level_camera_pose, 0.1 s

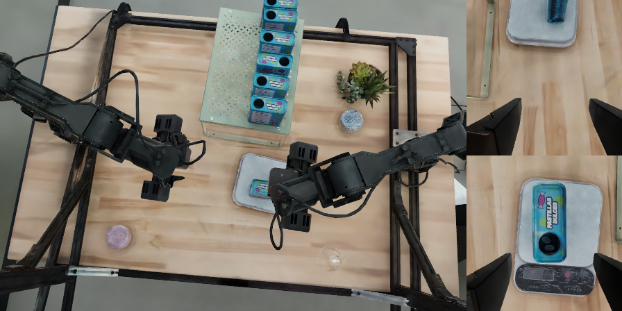R 128 832 100, -32 94 7, 15 -3 99, 62. L -111 818 150, 49 87 -6, -14 1 -99, 53. Camera 1010, 1 98 21, 100 -1 0
R532708275468594507515497599062 L472704287549587494486501401053

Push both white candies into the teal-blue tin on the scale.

R536703274453588509515497599080 L472704287549587494486501401054
